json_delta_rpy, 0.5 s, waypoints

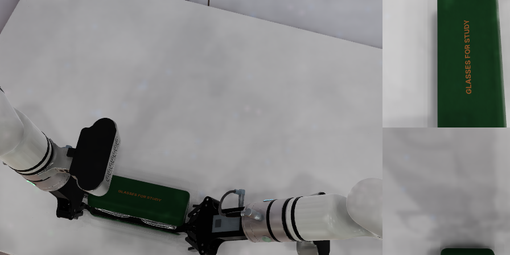R 256 68 30, -8 74 -66, -100 -10 1, 0. L 271 238 20, 0 -14 -99, -100 1 0, 14. Camera 100 21 785, 40 8 -91, 20 -98 0

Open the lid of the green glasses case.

{"right": {"position": {"x": 2.4, "y": -1.6, "z": 2.0}, "rotation": {"roll": -0.2, "pitch": -0.2, "yaw": 0.0}}, "left": {"position": {"x": -0.1, "y": 20.4, "z": 2.0}, "rotation": {"roll": 0.3, "pitch": 0.0, "yaw": 0.2}}}
